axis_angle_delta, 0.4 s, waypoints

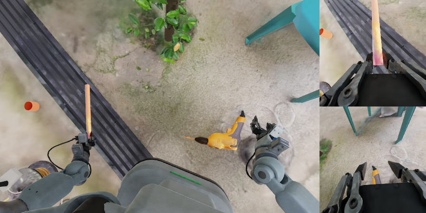R 419 -247 235, 65 -2 -76, -19 -97 -14, 66. L 48 583 142, 42 42 -81, 42 -88 -23, 25. Camera 281 95 1189, 4 14 -99, 34 -93 -12

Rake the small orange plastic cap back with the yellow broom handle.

right position: 0.0 -0.1 0.0; gripper: 6.6
left position: -2.0 5.6 0.0; rotation: 0.44 0.09 0.89 6.5; gripper: 0.0
